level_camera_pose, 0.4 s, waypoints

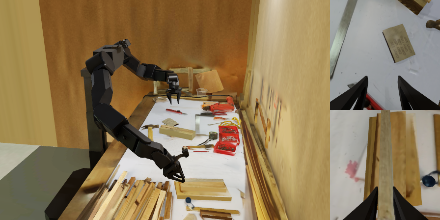R 75 751 1191, 65 76 0, 0 0 -100, 23. L 65 692 2041, 9 88 -46, -98 -1 -20, 46. Camera 807, 0 34 94, 100 0 0
R519688548565576500500500400023 L516673760509588454402499480046

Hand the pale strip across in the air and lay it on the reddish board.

R518688548564577500500499400040
